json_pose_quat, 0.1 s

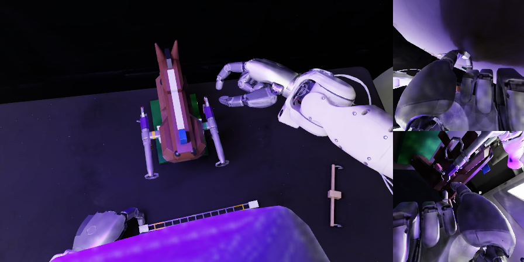R 543 -94 186, 0 82 -57, -100 -3 -5, 20, tips -47 -77 193, -44 -107 197, -27 -77 97, -7 -80 92, 12 -87 82. L 302 123 9, 7 -56 -82, 99 12 0, 13, tips -44 81 186, -43 108 192, -27 81 96, -7 82 90, 12 88 79. Camera 173 13 798, 42 -6 -91, -13 -99 0
{"right": {"position": [0.543, -0.094, 0.186], "rotation": [0.338, -0.645, 0.608, 0.317], "gripper": 0.020, "thumb": [-0.047, -0.077, 0.193], "index": [-0.044, -0.107, 0.197], "middle": [-0.027, -0.077, 0.097], "ring": [-0.007, -0.080, 0.092], "little": [0.012, -0.087, 0.082]}, "left": {"position": [0.302, 0.123, 0.009], "rotation": [0.224, 0.632, 0.715, -0.196], "gripper": 0.013, "thumb": [-0.044, 0.081, 0.186], "index": [-0.043, 0.108, 0.192], "middle": [-0.027, 0.081, 0.096], "ring": [-0.007, 0.082, 0.090], "little": [0.012, 0.088, 0.079]}}

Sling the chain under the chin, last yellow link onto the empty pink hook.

{"right": {"position": [0.538, -0.093, 0.179], "rotation": [0.330, -0.647, 0.611, 0.314], "gripper": 0.022, "thumb": [-0.046, -0.078, 0.193], "index": [-0.043, -0.106, 0.197]}, "left": {"gripper": 0.004}}
